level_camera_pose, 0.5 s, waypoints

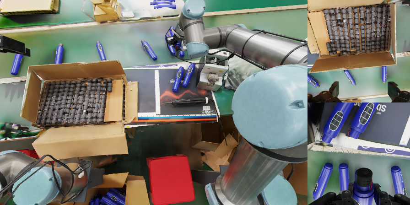R 129 611 618, -4 92 39, -99 3 -16, 39. L -426 345 317, -1 89 45, -100 -2 2, 87. Camera 758, 0 92 40, 100 0 0
R532653405496592539401503484039 L393586329499589545400498502087

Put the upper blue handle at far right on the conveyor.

R516681418493592538402500481000
